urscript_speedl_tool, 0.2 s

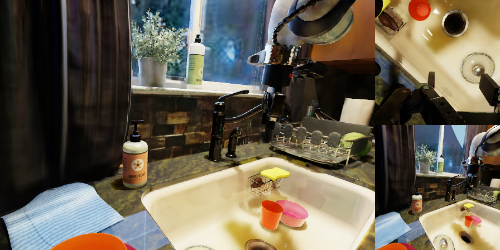R 250 94 548, -1 100 5, -19 5 -98, 61. Camera 509, 1 20 98, 100 -7 0

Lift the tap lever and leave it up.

speedl(in_tool([-0.025, -0.044, -0.222, -0.01, -0.43, 0.15]), a=5)
rq_move(83)
